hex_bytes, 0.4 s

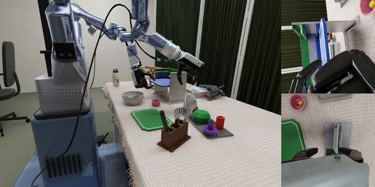R 209 144 656, -6 99 8, 98 5 17, 44, tips -11 65 133, -10 130 139, -16 85 83, -34 84 78, -53 89 76. L 77 184 856, 97 19 -12, -18 98 5, 21, tips 20 72 127, 23 117 133, 23 85 77, 39 86 69, 57 92 62. Camera 286, 0 28 96, 100 0 0

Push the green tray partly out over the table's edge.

7AF5F97738FBA027F58928008008008008008008008008008008008008008008007EC842624800810802B168017EC806801814808800800800800800800800800800
